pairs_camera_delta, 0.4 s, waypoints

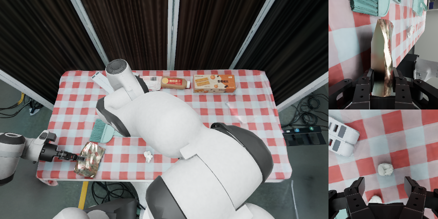R -151 -10 870, 1 39 92, 97 20 -9, 60. L -383 226 819, 88 31 37, 45 -28 -85, 25. Camera 886, -1 -39 -92

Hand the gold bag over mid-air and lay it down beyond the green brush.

R: position x=+3 y=+2 z=-2 rotation rx=+0.0 ry=+0.1 rz=-0.1 grip=-1 | L: position x=+0 y=-1 z=-4 rotation rx=+0.2 ry=-0.4 rz=+0.1 grip=+1
